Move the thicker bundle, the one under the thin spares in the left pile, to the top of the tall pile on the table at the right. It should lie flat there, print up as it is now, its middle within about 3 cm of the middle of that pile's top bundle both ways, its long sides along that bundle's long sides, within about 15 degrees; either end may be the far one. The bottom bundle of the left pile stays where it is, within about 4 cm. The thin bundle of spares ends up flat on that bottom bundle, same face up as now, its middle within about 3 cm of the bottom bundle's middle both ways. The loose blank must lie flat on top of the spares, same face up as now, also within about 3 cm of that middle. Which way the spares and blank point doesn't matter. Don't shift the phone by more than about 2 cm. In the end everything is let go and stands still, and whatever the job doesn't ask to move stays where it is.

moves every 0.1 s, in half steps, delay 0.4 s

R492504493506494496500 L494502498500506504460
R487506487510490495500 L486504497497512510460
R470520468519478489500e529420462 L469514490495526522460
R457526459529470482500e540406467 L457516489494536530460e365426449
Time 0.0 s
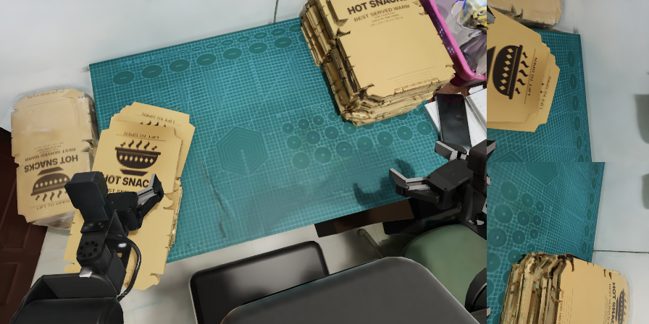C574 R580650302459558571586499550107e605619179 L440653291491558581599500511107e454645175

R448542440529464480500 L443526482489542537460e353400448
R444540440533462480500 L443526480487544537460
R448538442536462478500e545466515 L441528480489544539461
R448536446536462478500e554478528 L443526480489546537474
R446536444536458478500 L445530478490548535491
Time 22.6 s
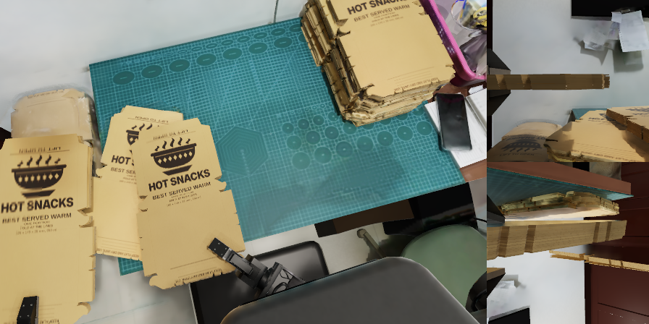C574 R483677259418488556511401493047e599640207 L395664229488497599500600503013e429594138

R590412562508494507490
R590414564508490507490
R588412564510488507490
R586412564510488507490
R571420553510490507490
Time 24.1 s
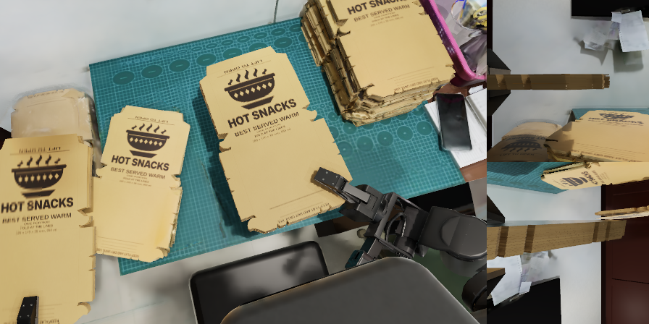C574 R532646288413487548511401495047e643599239 L395664229488497599500600503013e429594138

R498490500
R500494500
R500494500
hold
hold
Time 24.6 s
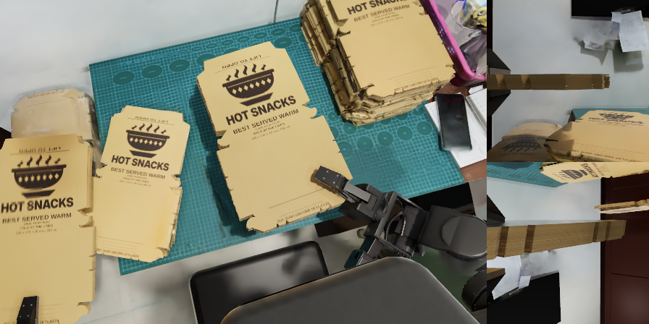C574 R531643289414484548514401493047e643599239 L395664229488497599500600503013e429594138

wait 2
R513498509 L512504507500502500490
R527494518500504500490 L523510512500506500490
R559490540500510498490 L551522523500514500490
R586486556498514498490 L570530533500520500490
R600490565500512496490 L581536540500522500490
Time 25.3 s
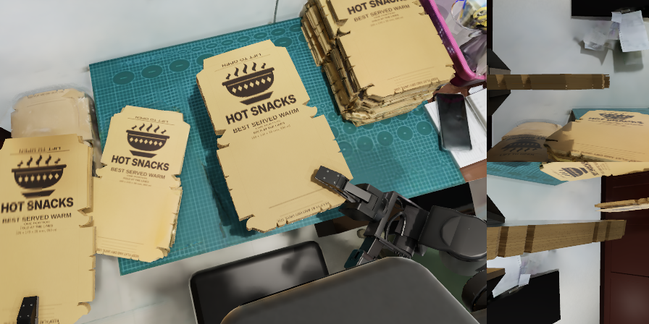C574 R532642289414483548515401492047e643597241 L396664229488497599500600503013e428595138

R600496561500508494490 L581536540500522500490
R606506565500504494490 L570542533500518500490
R613512574500504494490 L560546528500514498490
R615512580502504494490 L543552519500506500490
R619512582502504494490 L535554514
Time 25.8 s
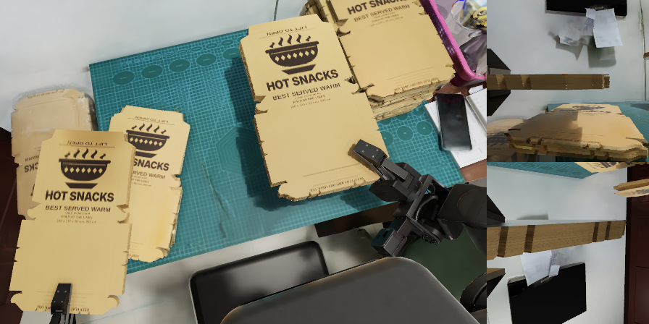C574 R551638302420481557516402491047e642578259 L410671236502498600499600502013e427600140

R621512582502504494490e514512477 L524552508
R621512584502506494490e523532463 L522548505
R617512582504508496490 L512536505
R613512582504508496490 L506526502e497518516
R580522560502506496490 L502512502e493506510
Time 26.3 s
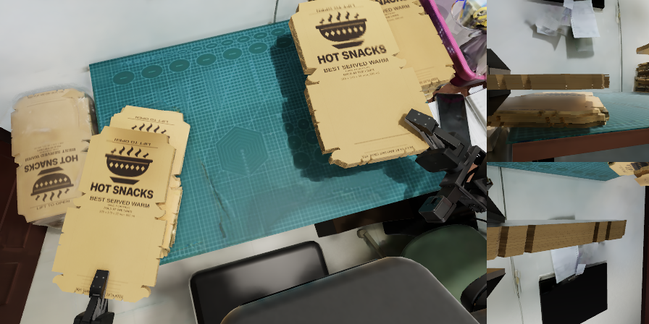C574 R577639318421482559516402492048e638568267 L422683241510498599499600502013e428610145

R557532542502508496490 L502504500
R534522530502510500490
R520516525500508496460
R513510513498504496460
R509508509498504498460
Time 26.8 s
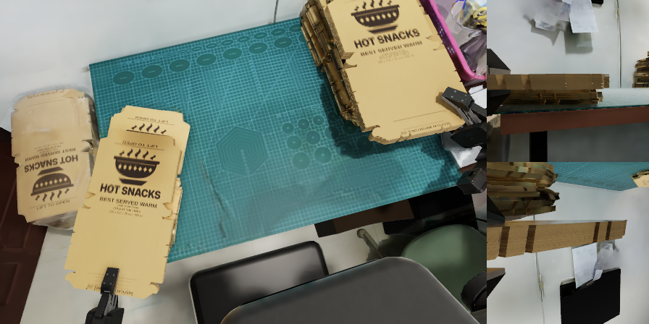C574 R598645331420485559512401492047e644584254 L424689242510497599500600503013e429616148

R510506507
R510506507
R512506507
R512504507
R510504505
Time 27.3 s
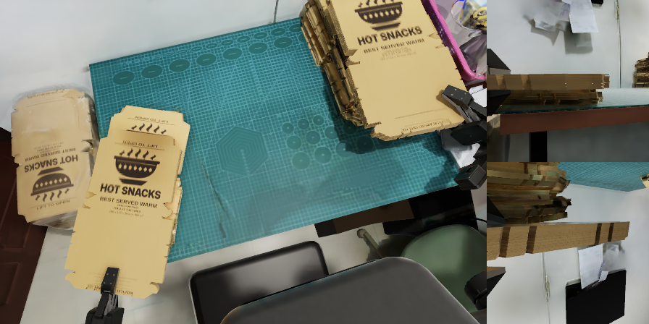C574 R601648334422484561512401490044e643595249 L424689242510497599500600503013e429616148

R506504502
R504504500
R502504500
hold
hold
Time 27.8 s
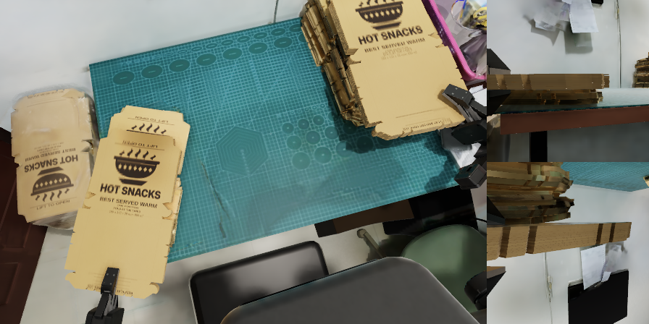C574 R602648335423484562512401490044e643595249 L424689242510497599500600503013e429616148

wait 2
R502498498502500502490
R504494498504500506490
R516494503504500506490
R528494508
R523500510500502498490
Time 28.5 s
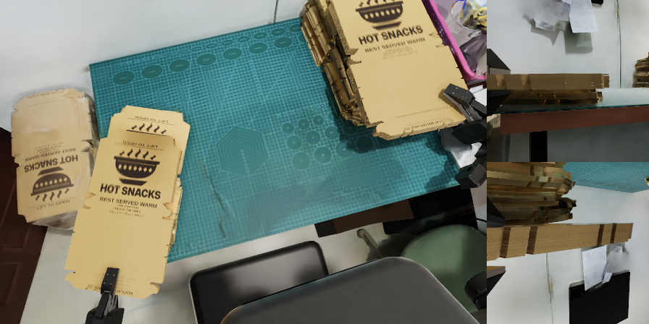C574 R602648335423485562512401490043e643595249 L424689242510497599500600503013e429616148

R512506507498502496490
R502506502
R502504502
R502504500
R500504500
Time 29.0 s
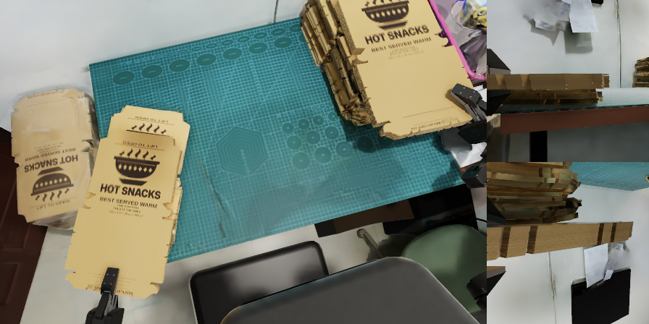C574 R606648336423484562513401490043e642598249 L424689242510497599500600503013e429616148

R500504498
R500504498
R500504498
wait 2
R500502500498500498531 L500500500500500500514
R500502500498500498531 L500500500500500500514
R500502498500498500527 L500500500500500500512
R498498498500498502510
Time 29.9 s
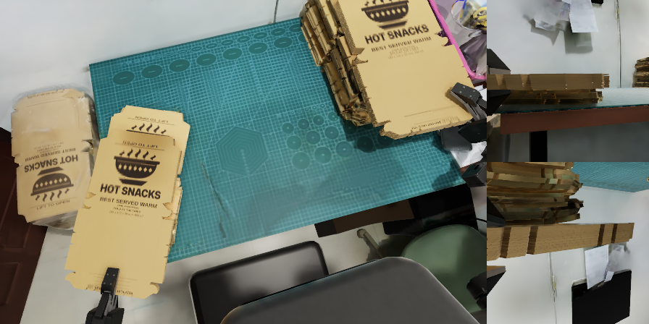C574 R606649336423484562512401490043e642598250 L424689242510497599500600503013e429616148

hold
hold
hold
hold
R505500484 L499500488
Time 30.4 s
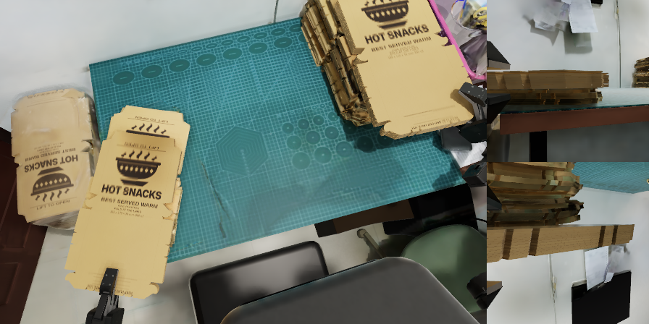C574 R607649336423485562512401490072e642598250 L424689242510497599500600503026e429616148

R512500471 L498500474
R520504443500502498500 L494500445
R525506424498504498500 L491500425498502500500
R507518420488520493500 L493502425494500500500
R487526427481538491500e521514311 L492500437492496499500
R479532420475552486472e523566185 L496498466
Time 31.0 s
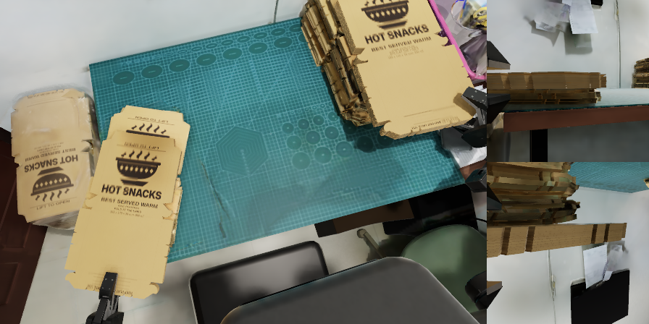C574 R608648332424484562512401489072e643593250 L424689238510497599500600503026e429614147

R480512435481574489472e517600098 L499498488
R464504439483584491480e495620067
R452504435478590493495e471648041
R448502446482580497500e459672048
R443502458484566501500e446692061
